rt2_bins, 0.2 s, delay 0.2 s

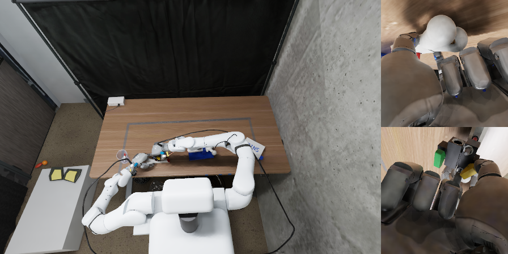R 399 208 104, 13 -5 -99, -50 -86 -2, 28, tips -62 -145 232, -59 -182 233, -30 -144 134, -9 -147 131, 10 -154 123. L 407 259 19, 10 -52 -85, 99 3 10, 25, tips -60 151 223, -61 188 225, -30 153 127, -9 155 123, 10 161 115. Camera -190 -2 1392, 54 -2 -84, -5 -100 -1

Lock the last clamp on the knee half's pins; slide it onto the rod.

0 127 128 128 127 129 99 255 128 128 128 128 128 128 128 128 128 128 128 128 128 128 128 128 128 128 128 128 128 255 128 128 128 128 128 128 128 128 128 128 128 128 128 128 128
